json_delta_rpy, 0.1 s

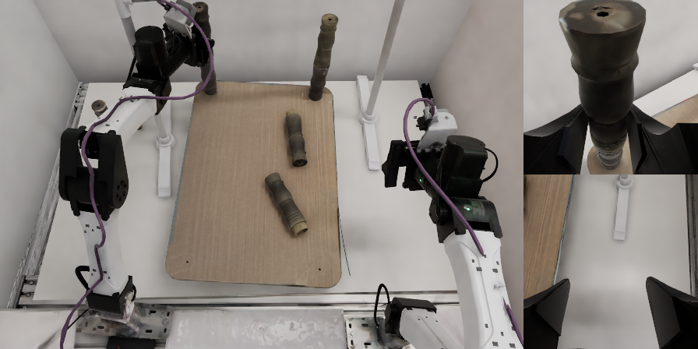R 306 -294 256, 85 12 -51, 14 -99 -1, 80. L 624 172 287, 89 -45 -4, -45 -89 1, 36. Camera -141 -3 961, 50 1 -87, 5 -100 1

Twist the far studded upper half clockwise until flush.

{"left": {"position": {"x": -0.2, "y": 0.3, "z": 0.0}, "grip": 0.33}}
